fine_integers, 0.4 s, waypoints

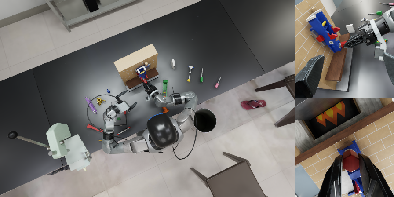R 342 -51 116, 95 19 -24, -5 88 48, 21. L 270 69 197, 32 -92 -21, -89 -21 -41, 81. Camera 17 69 1189, 20 -8 -98, -41 -91 -1
34231,-5092,11579,2975,18151,5032,2088,26978,6943,19662,14220,-15768,15788,8130

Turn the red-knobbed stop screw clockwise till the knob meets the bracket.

34241,-5088,11619,6513,16897,9700,1588,26983,6930,19685,14206,-15764,15798,8185
